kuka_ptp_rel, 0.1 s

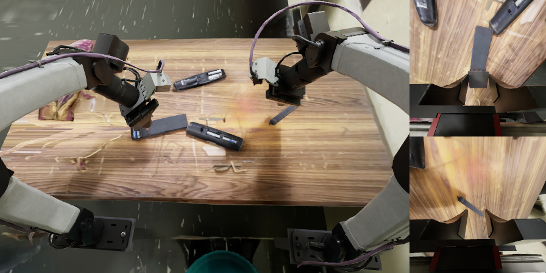R joints 14 108 83 -47 -18 -73, 400 -193 95, 22 36 -91, 98 -5 21, 45. L joints -11 98 67 -45 22 49, 322 205 82, 15 -42 -89, -90 -43 5, 52. Camera 12 -14 628, 42 6 -91, 6 -100 -4

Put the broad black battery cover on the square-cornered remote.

R: PTP_REL {A1 0.44, A2 2.34, A3 2.06, A4 -2.82, A5 3.34, A6 -7.78}
R: GRIP(45.3)
L: PTP_REL {A1 0.07, A2 -0.08, A3 0.03, A4 0.16, A5 0.05, A6 -0.25}
L: GRIP(33.1)
